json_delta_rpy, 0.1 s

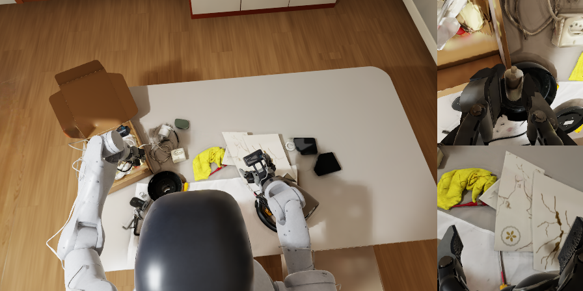R 454 -184 202, 79 31 -53, 41 -91 7, 108. L 536 269 129, 18 -23 -96, 22 -94 27, 17. Camera 74 -46 1225, 41 -1 -91, -6 -100 -2

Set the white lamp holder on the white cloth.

{"right": {"position": {"x": -0.2, "y": 24.2, "z": -0.4}, "rotation": {"roll": -1.1, "pitch": -1.9, "yaw": 6.1}, "grip": 0.74}, "left": {"position": {"x": -7.1, "y": -23.6, "z": 5.6}, "rotation": {"roll": -3.3, "pitch": -2.6, "yaw": -3.7}, "grip": 0.00}}
